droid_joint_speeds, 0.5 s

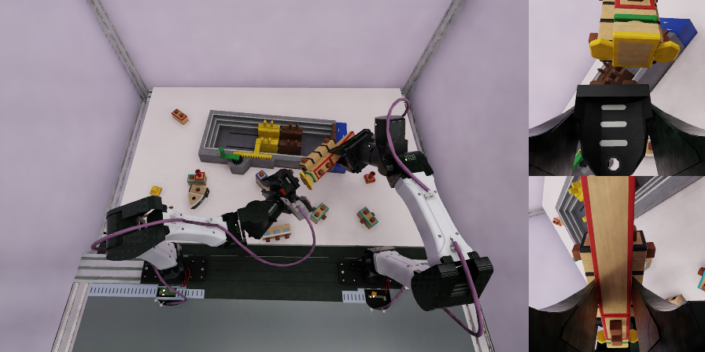R joints 9 65 62 -41 -14 64, 294 -184 228, 65 36 -67, -47 -51 -72, 31. L joints -75 85 34 50 -36 44, 224 -42 191, 79 -61 -2, -44 -55 -71, 63. Camera -168 6 935, 48 2 -88, 2 -100 -2

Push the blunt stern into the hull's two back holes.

[0.00, 0.00, 0.00, 0.00, 0.00, 0.00, 1.00, -0.01, 0.02, 0.07, -0.06, -0.01, -0.02, 0.75]
